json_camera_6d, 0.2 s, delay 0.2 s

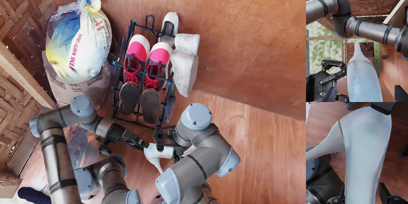R 80 194 823, -12 51 85, -6 -86 50, 50. L -18 185 827, 91 40 -15, -3 41 91, 87. Camera 1227, 11 -41 -91
{"right": {"position": [0.080, 0.194, 0.823], "rotation": [-0.990, -0.009, -0.139, -0.063, -0.861, 0.504], "gripper": 0.050}, "left": {"position": [-0.018, 0.185, 0.827], "rotation": [-0.423, 0.819, -0.387, -0.035, 0.412, 0.910], "gripper": 0.087}}

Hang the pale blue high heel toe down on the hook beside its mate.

{"right": {"position": [0.080, 0.194, 0.823], "rotation": [-0.990, -0.008, -0.139, -0.064, -0.861, 0.504], "gripper": 0.012}, "left": {"position": [-0.011, 0.188, 0.826], "rotation": [-0.422, 0.820, -0.386, -0.035, 0.411, 0.911], "gripper": 0.088}}
